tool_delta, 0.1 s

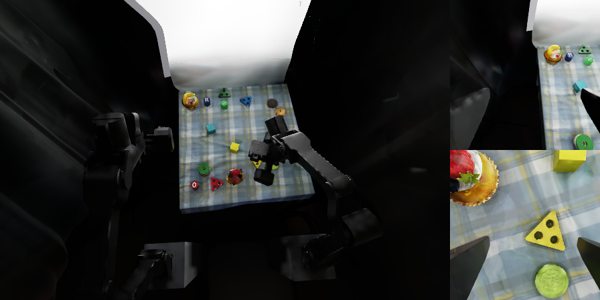R 121 818 284, -33 94 10, 29 0 96, 85. L -234 584 295, -5 64 76, 100 1 6, 86. Camera 875, -1 93 38, 100 1 0

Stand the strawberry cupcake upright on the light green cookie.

R530479496513499466501 L500500500500500500500
